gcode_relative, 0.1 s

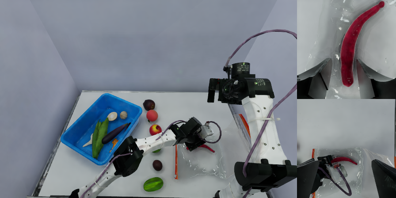R 391 -321 327, 65 -5 -76, -8 -100 -1, 89. L 314 -251 36, 20 -66 -72, -95 -30 0, 45. Camera -81 -7 864, 66 2 -75, 2 -100 -1

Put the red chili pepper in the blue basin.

T1 G91 G1 X0.0 Y0.0 Z0.0 A0.0 B0.0 C0.0 S89.4
T2 G91 G1 X-0.3 Y0.4 Z-0.2
